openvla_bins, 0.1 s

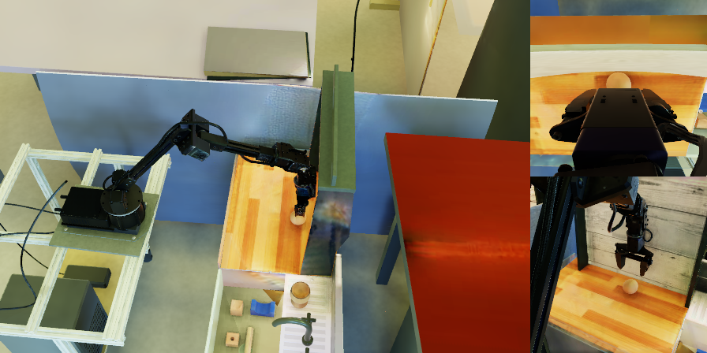R 91 69 1396, 3 61 79, -10 79 -61, 55. Camera 1310, 0 -63 -78

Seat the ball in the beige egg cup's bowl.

127 129 129 128 128 128 255
